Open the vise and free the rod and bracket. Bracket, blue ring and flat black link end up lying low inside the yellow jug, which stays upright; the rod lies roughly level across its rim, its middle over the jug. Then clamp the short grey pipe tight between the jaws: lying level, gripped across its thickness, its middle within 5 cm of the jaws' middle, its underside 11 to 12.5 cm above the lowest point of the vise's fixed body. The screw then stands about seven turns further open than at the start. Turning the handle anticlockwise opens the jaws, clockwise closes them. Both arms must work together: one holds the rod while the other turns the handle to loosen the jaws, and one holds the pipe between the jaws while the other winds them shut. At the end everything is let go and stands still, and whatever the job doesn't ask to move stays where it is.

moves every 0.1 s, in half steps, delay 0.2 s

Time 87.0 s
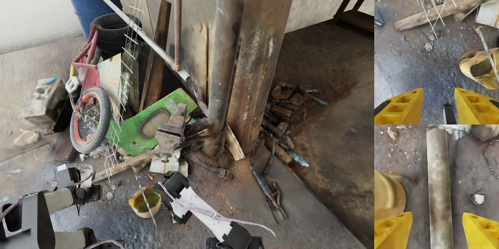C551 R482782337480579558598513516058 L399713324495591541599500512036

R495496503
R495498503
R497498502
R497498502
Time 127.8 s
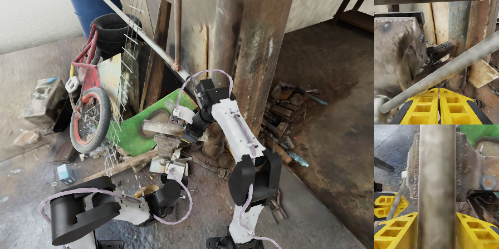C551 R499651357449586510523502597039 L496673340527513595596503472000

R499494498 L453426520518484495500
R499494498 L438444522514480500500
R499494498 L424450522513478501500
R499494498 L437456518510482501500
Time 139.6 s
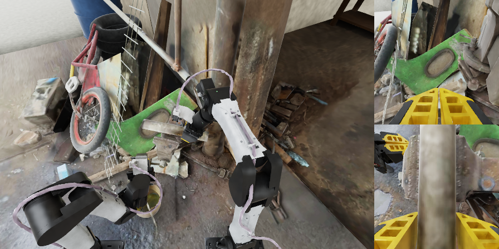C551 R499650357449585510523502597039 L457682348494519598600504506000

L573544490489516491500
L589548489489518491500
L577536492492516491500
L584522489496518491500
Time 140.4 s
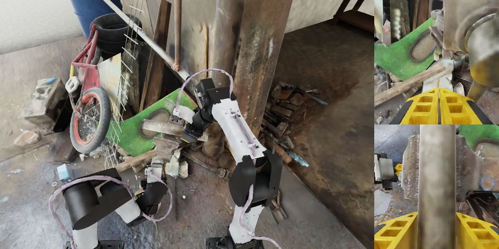C551 R499650357449585510523502597039 L472696343505530595600504493000

L595468487506520491500
L604456486509522489500
L594454490509520489500
L594418493518518488500
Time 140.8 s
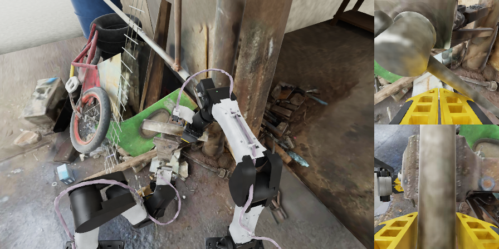C551 R499650357449585510523502597039 L482695340514531594599505484000

L595384491524520486500
L580392494522516486500
L558412500516508484500
L538446503511504488500
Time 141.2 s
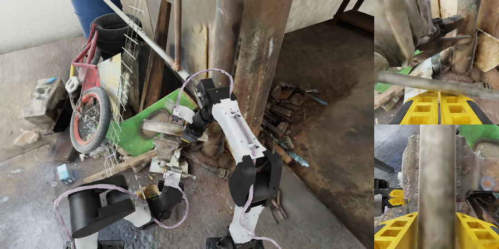C551 R499650357449585510523502597039 L491691338522527594597506476000

L530462502508502490500
L528462503508502490500
L528462503508502490500
L528462503508502490500
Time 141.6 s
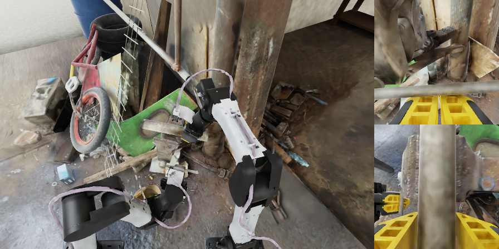C551 R499650357449585510523502597039 L495684338526522594596504473000

L528462503508502490500
L528462503507502488500
L528462503507502488500
L528462503507502488500
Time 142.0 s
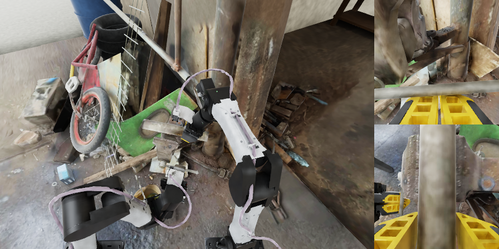C551 R499650357449585510523502597039 L495684338526522594596505473000

L528462503507502488500
L528462503507502488500
L528462503507502488500
L527464504507502488500
L519470504506500491500
L508480504
L501490502
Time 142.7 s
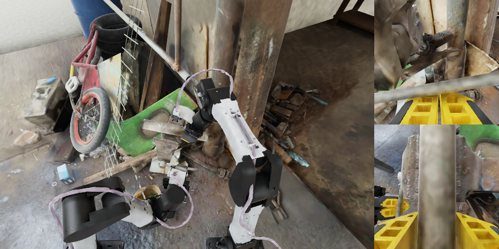C551 R499650357449585510523502597039 L498682338528520594596502471000

L499492503
L499492503
L499492503
L499492503
L499492503
L498492504
L497494502
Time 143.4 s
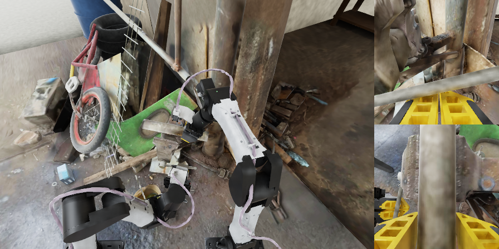C551 R499650357449585510523502597039 L499681338528519594596501471000

L498496501
L500468500506500498500
L500438500512500497500
L488414503517498493500
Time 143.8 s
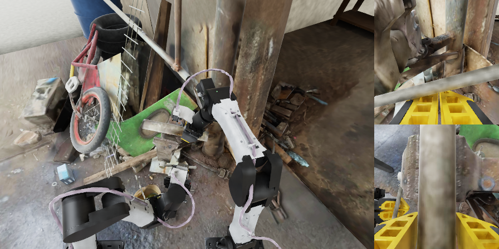C551 R499650357449585510523502597039 L499680338528518594596502472000

L476410507520494494500
L466420506519490499500
L467462508512490507500
R499508496501500497490 L448478513507486510500
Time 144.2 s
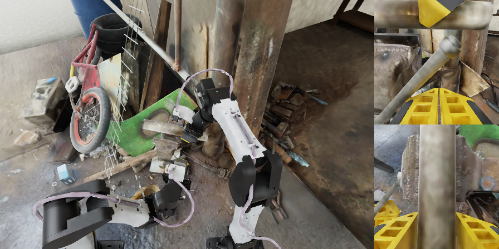C551 R499650357449585511523502597039 L499664338529506596596496471000

R499514491499500496490 L430484518505484511500
R501520487498502494490 L414478522507480510500
R503522486497502492490 L426502516503484512500
R503528486496500493490 L425528514498484516500
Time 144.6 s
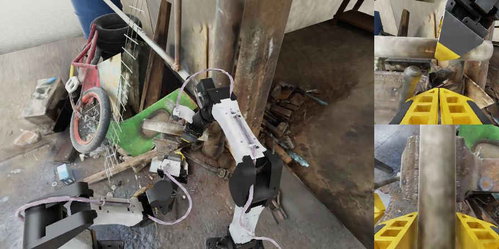C551 R499650358449585512523501597039 L493652339524497597597495476000

R502532492496500493490 L416544515493482519500
R502536492496500493490 L401542518493478514500
R503532491496500493490 L421542512492482513500
R502530489496500493490 L426560511488484515500
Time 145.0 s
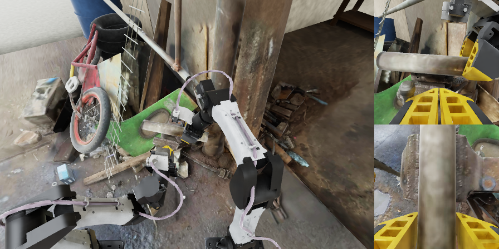C551 R499651357449585512524501597039 L482647342514493599599495485000

R502530489497500495490 L421578512484484516500
R502532492 L409592515481482515500
R502528489497500495490 L432582510482488512500
R502530489497500495490 L446592505479492509500
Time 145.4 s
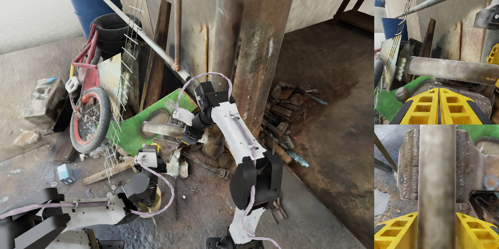C551 R499653357450586512524501597039 L472648345506493600600496494000

R502530489497500495490 L449606503476492507500
R503530491497500495490 L442624503471492507500
R502528489495500496490 L457614500474496508500
R503526491494500494490 L473624496471500507500
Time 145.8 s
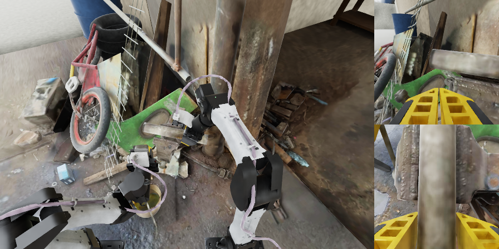C551 R499655357449585512524500597039 L462655348496498600600497504000

R503526491494500494490 L486634493468504507500
R502526492494500494490 L486648490466504506500
R502526492494500494490 L484624487470504506500
R502526492494500494490 L481568486482502505500
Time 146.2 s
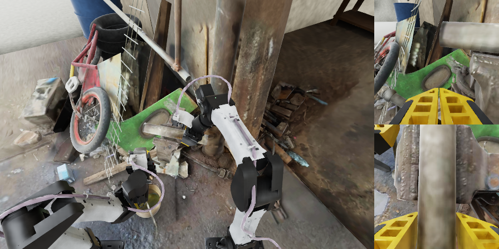C551 R499655357449585512523500597039 L459664349493505600600498507000

R502526492494500494490 L478516486493500504500
R502526492494500494490 L486484486500502507500
R503524493495500496490 L494464484506504508500
R505520497 L500470486505504511500
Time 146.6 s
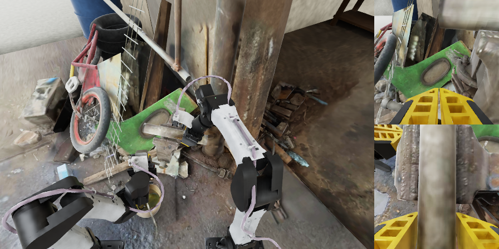C551 R499655356449586512523501597039 L459669349495510599600497506000

R504510499 L518474483504506514500
R501504502 L537476483504510514500
R501504502 L545476484504512514500
R501504502 L529494490501508512500
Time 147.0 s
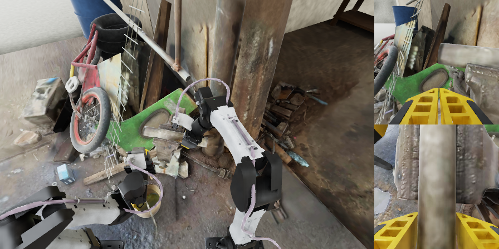C551 R499658355451586510523502597039 L459660348496502600600495504000

R501504502 L527504489499508510500
R501504502 L529510490498508508500
R501504502 L534512489497510509500
L530516492497508509500
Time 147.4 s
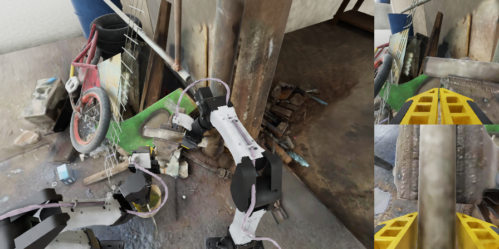C551 R499658355451586510523502597039 L466653346501497600600497499000

L524522493495508511500
L523526494495506511500
L523528494494506509500
L523528494494506509500
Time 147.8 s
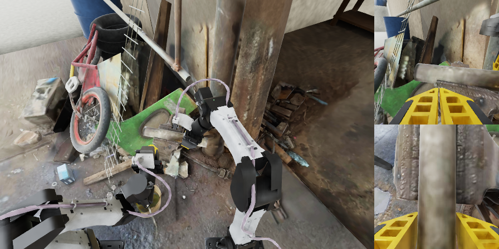C551 R499658355451586510523502597039 L470650345504495600600497496000

L524532496493506512500
L519536497493506512500
L516538499492506513500
L512540499492504513500
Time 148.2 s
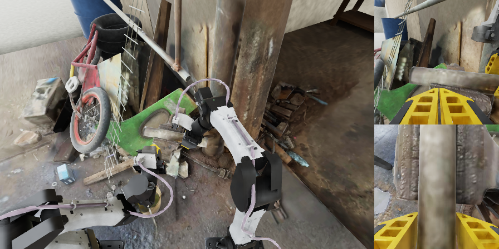C551 R499658355451586510523502597039 L472648344506493600600496494000

L512540499492504510500
L511540498492504510500
L509540499492504510500
L509540499492504510500
L509540499492504510500
L509540499492504510500
L509540499491504511500
L506534498492504510500
L503526498494502506500
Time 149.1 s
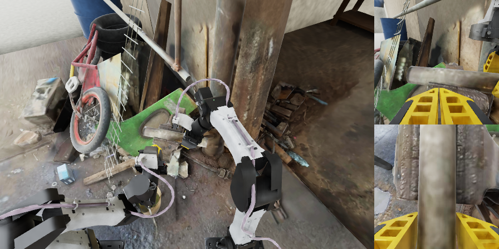C551 R499658355451586510523502597039 L473649344507494600600497493000

L502522499496502505500
L502522499496502505500
L502520499
L502520499496502505500
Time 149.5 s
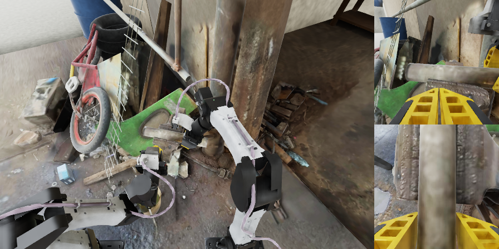C551 R499658355451586510523502597039 L474650344507495600600499493000

L502522499496502505500
L501518497
L501516497
L501516497
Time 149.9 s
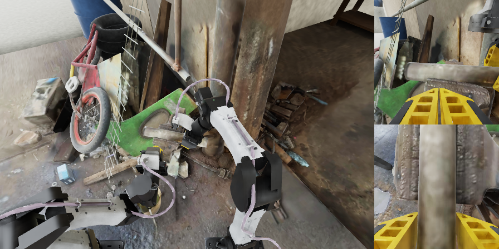C551 R499658355451586510523502597039 L474651344507496600600500493000

L501516497
L501516497
L501516497
L501516497
L501516497
L501516497
L529516490497508502500
L558514483497516502500
L552508487498514501500
L557506491498512497500
L565516490495514496500
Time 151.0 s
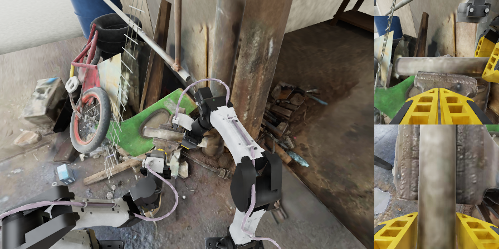C551 R499658355451586510523502597039 L479654342512498599599502488000

L579528485493518497500
L558522490495514496500
L550536493491512497500
L546548493486510497500
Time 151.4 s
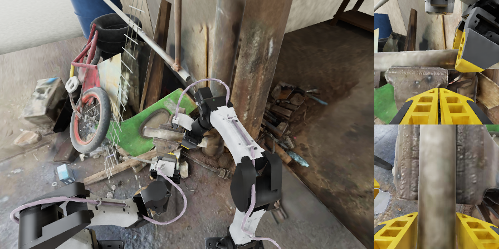C551 R499658355451586510523502597039 L489658340520501598598504480000

L552564492483512497500
L542548494487510494500
L525552498485506496500
L514562500482502495500
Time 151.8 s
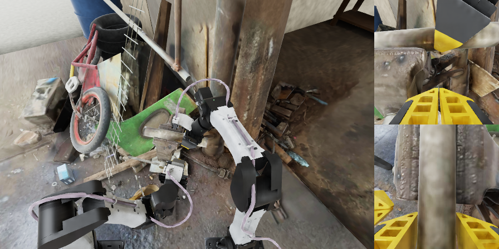C551 R499658355451586510523502597039 L496667338525508596597505475000

L510578501481502496500
L508562502485500496500
L492558506485496496500
L473558511483492497500
